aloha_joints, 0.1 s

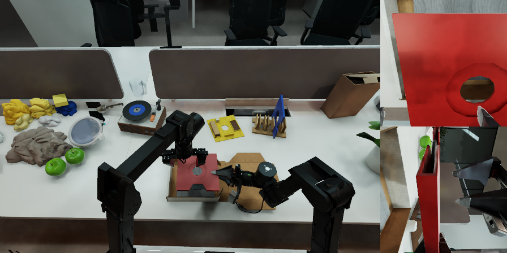R joints 25 118 35 80 -54 -92, 304 -2 120, 16 99 0, 0 0 100, 8. L joints -32 109 104 -83 -2 -32, 312 116 162, 0 0 -100, 1 -100 0, 78. Camera -66 76 819, 66 3 -75, 2 -100 -2
[-0.555, 1.896, 1.818, -1.451, -0.033, -0.558, 0.92, 0.436, 2.053, 0.609, 1.396, -0.950, -1.610, 0.09]

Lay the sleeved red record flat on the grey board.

[-0.554, 1.891, 1.783, -1.417, -0.033, -0.561, 0.94, 0.436, 2.053, 0.609, 1.396, -0.950, -1.610, 0.00]
